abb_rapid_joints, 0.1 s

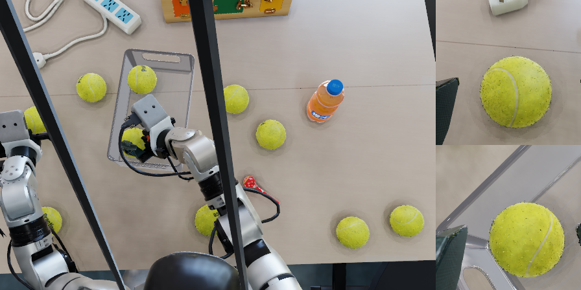R joints -78 19 4 47 15 61 17, 320 184 82, 23 73 -64, 73 -56 -38, 71. L joints -16 47 32 4 -29 55 -10, 320 409 81, 80 30 -53, 32 -95 -5, 82. Camera 98 -16 932, 25 3 -97, 13 -99 0
T_ROB_R: MoveAbsJ [-77.7,19.3,3.8,47.0,15.0,61.3,17.1], vmax, fine, tool0;
T_ROB_R: g_MoveTo 71.0;
T_ROB_L: MoveAbsJ [-15.7,47.3,32.0,3.5,-29.0,55.1,-9.6], vmax, fine, tool0;
T_ROB_L: g_MoveTo 81.5;

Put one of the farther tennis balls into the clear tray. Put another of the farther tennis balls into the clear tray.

T_ROB_R: MoveAbsJ [-77.3,17.6,5.0,42.2,15.6,64.7,19.2], vmax, fine, tool0;
T_ROB_R: g_MoveTo 69.8;
T_ROB_L: MoveAbsJ [-15.8,47.3,32.0,3.6,-29.0,55.1,-9.6], vmax, fine, tool0;
T_ROB_L: g_MoveTo 82.2;
